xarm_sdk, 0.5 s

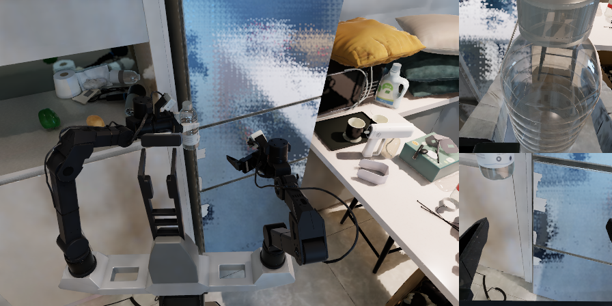R 205 -224 386, 80 57 -20, 59 -81 1, 101. L 316 -58 437, 43 -89 -17, -90 -44 0, 62. Camera -597 -147 1118, 73 -3 -68, -5 -100 0
right.set_servo_cartesian([205.3, -224.1, 386.2, 176.1, -78.2, 39.6])
right.set_gripper_position(850)
left.set_servo_cartesian([316.1, -57.9, 436.9, 179.1, -80.0, -63.1])
left.set_gripper_position(518)

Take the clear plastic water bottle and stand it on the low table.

right.set_servo_cartesian([232.9, -202.8, 397.7, 178.8, -77.2, 43.4])
left.set_servo_cartesian([310.2, -120.1, 439.0, 179.8, -80.4, -72.2])
left.set_gripper_position(174)
